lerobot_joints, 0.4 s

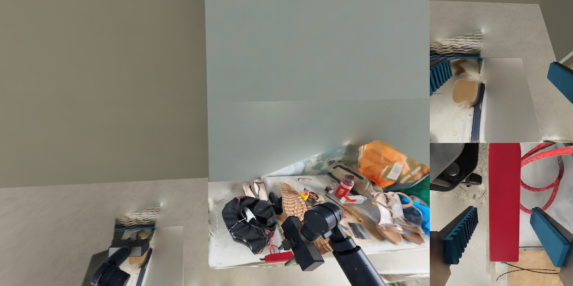R joints 118 -95 72 88 20 -112 112, 421 -296 22, -3 26 -97, 100 9 0, 51. L joints -83 -98 95 -69 29 17 -26, 572 415 -137, 74 0 -68, 2 -100 3, 91. Torso joints 423. Base. Camera 145 1 758, 85 0 -53, 0 -100 0
{"right_j1.pos": 118.3, "right_j2.pos": -95.2, "right_j3.pos": 71.7, "right_j4.pos": 88.2, "right_j5.pos": 20.2, "right_j6.pos": -111.9, "right_j7.pos": 112.1, "right_grip.pos": 55, "left_j1.pos": -83.1, "left_j2.pos": -97.8, "left_j3.pos": 94.7, "left_j4.pos": -69.5, "left_j5.pos": 29.1, "left_j6.pos": 17.3, "left_j7.pos": -26.4, "left_grip.pos": 99, "t1.pos": 423.0, "forward.pos": 0.0, "left.pos": 0.0, "turn_left.pos": 0.0}

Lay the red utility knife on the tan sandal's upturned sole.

{"right_j1.pos": 118.1, "right_j2.pos": -95.2, "right_j3.pos": 71.7, "right_j4.pos": 88.1, "right_j5.pos": 20.0, "right_j6.pos": -111.7, "right_j7.pos": 112.2, "right_grip.pos": 0, "left_j1.pos": -83.1, "left_j2.pos": -97.8, "left_j3.pos": 94.7, "left_j4.pos": -69.5, "left_j5.pos": 29.1, "left_j6.pos": 17.3, "left_j7.pos": -26.4, "left_grip.pos": 99, "t1.pos": 423.0, "forward.pos": -0.1, "left.pos": 0.0, "turn_left.pos": 0.0}
